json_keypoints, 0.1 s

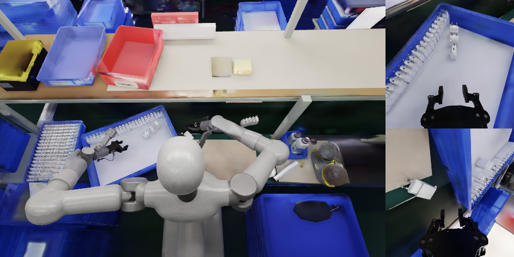R 475 15 114, 25 69 -68, -9 72 69, 28. L 345 416 154, 57 -41 -71, -58 -81 0, 42. Camera -155 -43 1313, 46 2 -89, 0 -100 -2
{"right": {"points": [445.1, -67.2, 195.6, 477.1, -1.7, 97.3, 472.8, 32.6, 130.4]}, "left": {"points": [275.9, 465.3, 238.8, 326.8, 390.8, 153.9, 362.5, 440.9, 153.6]}}

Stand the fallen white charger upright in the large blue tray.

{"right": {"points": [430.3, -63.9, 185.7, 477.2, -20.5, 77.2, 453.9, 39.6, 118.1]}, "left": {"points": [276.0, 465.3, 238.8, 326.7, 390.6, 154.0, 362.8, 441.1, 153.7]}}
